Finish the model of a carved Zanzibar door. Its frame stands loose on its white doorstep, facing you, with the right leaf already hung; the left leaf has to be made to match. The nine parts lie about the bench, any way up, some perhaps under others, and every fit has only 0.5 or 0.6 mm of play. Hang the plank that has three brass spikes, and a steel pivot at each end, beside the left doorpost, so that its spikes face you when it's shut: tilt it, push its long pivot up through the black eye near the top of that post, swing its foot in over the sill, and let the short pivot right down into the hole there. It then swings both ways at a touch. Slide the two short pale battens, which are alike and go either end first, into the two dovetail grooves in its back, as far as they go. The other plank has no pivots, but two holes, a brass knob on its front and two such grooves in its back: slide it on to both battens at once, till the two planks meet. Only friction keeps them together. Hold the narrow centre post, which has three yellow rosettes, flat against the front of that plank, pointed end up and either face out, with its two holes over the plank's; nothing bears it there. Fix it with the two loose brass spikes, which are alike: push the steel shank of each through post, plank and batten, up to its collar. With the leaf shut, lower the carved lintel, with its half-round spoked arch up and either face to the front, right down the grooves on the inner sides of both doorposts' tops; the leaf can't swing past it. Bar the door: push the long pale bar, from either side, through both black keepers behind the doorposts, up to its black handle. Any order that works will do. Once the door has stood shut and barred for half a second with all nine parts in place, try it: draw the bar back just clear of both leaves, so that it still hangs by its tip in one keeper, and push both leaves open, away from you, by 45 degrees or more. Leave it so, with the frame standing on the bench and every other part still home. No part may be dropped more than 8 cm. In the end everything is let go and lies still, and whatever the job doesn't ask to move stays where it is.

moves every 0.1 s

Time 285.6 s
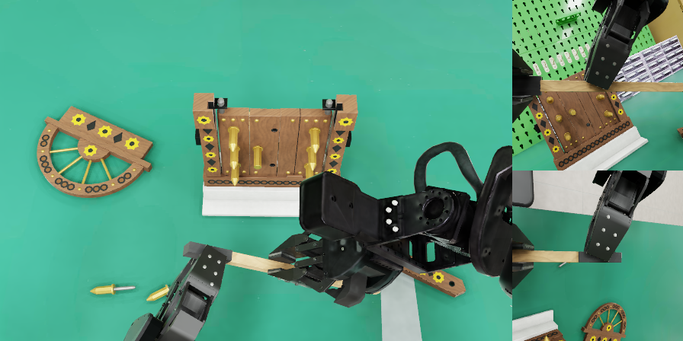C560 R506663314429570511508491599012e617614266 L489655315539507592458590511020e399624242

L500499500500500500481
L500499500500500500481
L500499500500500500481
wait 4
R500500500500500500517
R500500500500500500517
R500500500500500500514
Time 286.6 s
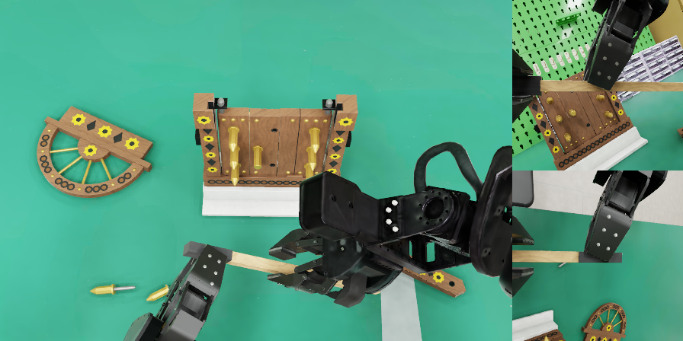C560 R506663314429569511507491599025e617614266 L489654315539507592458590511020e399623242

hold
hold
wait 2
R504496499
R507493499
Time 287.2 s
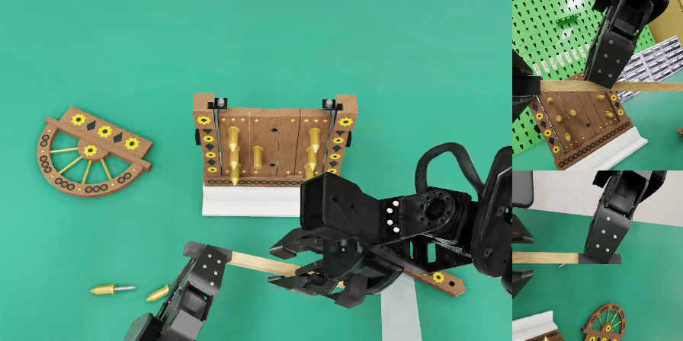C560 R507662314429569511507491599027e618614266 L489654315539507592458590511020e399623242

R516488499
R523484499501502499500
R531486503502507499500 L492502503500500498490
R536489504502510499500 L484504507499500497490
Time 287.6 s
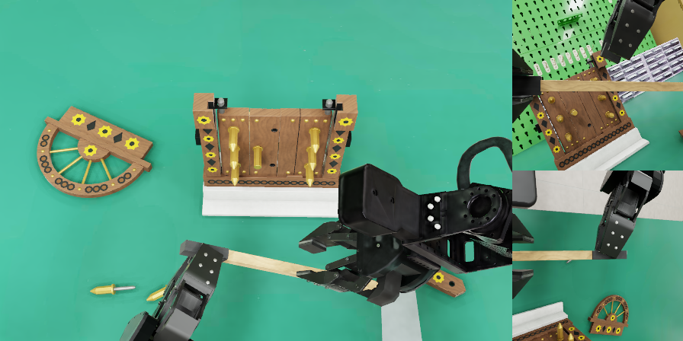C560 R516657314430570516513490599027e624610261 L487655316540506592460591511020e398622241

R525496502501507499500 L487503505
R523501503502508499500 L483503507500499497490
R528503504502511500500 L474506511499499495490
R529504504502511500500 L473507511498499496490
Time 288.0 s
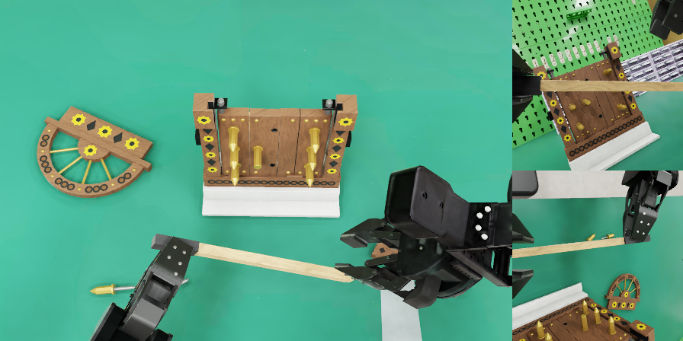C560 R526657316434569528526487596027e631608254 L478658319539506592464593509020e394617238

R527504504502511500500 L473504511499499496490
R527505504502511500500 L471506512499499495490
R530505505502512500500 L467507514499499495490
R530505504502512501500 L466508515499499495490
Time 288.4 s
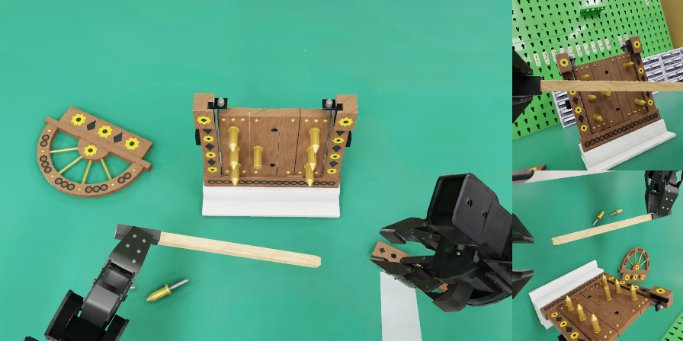C560 R537658318439568541541484590027e636605246 L466660324539504592472596507020e389611235

R530505504503512501500 L466507517499499495490
R530507503503511501500 L468507517499499496490
R529507503503511501500 L469506520499499496490
R531507503502512501500 L470506523499499496490
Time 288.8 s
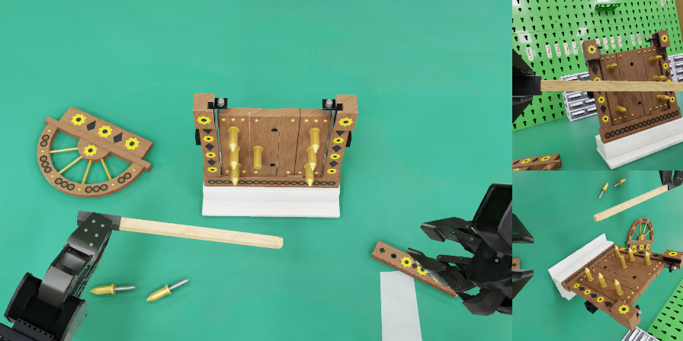C560 R549660320445564554556480580027e641601237 L454664330538503592480598505020e387607233

R530506503502512502500 L471505524499499496490
R528505503503510502500 L473505526499499496490
R525506502502509502500 L474504528500499496490
R525507502502509501500 L475504529500499496490
